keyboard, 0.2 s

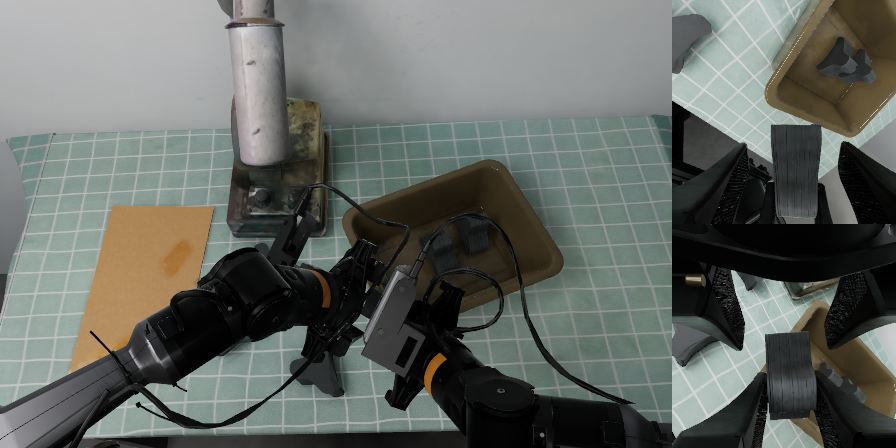R 57 619 182, -30 74 61, 44 -46 77, 31. L 18 621 204, 44 87 22, 45 -42 78, 64. Camera 853, -2 89 45, 100 3 0

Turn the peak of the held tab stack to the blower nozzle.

R> x3 L> d5 f10 w2 x1
